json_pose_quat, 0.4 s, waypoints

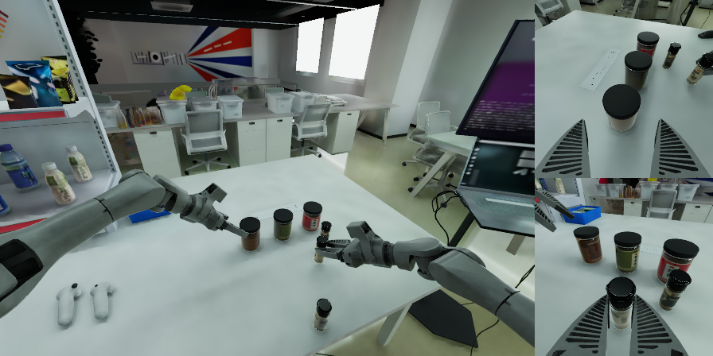R 612 -187 102, 60 57 -56, 68 -73 0, 39. L 669 139 151, 45 -49 -75, -74 -68 0, 115. Base. Camera 46 26 716, 87 -1 -49, 0 -100 1
{"right": {"position": [0.612, -0.187, 0.102], "rotation": [0.173, -0.821, -0.325, -0.436], "gripper": 0.039}, "left": {"position": [0.669, 0.139, 0.151], "rotation": [0.144, 0.856, -0.376, 0.325], "gripper": 0.115}, "base": [0.000, 0.000, 0.000]}

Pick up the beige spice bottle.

{"right": {"position": [0.613, -0.190, 0.133], "rotation": [0.171, -0.822, -0.324, -0.437], "gripper": 0.015}, "left": {"rotation": [0.144, 0.855, -0.377, 0.326], "gripper": 0.116}}
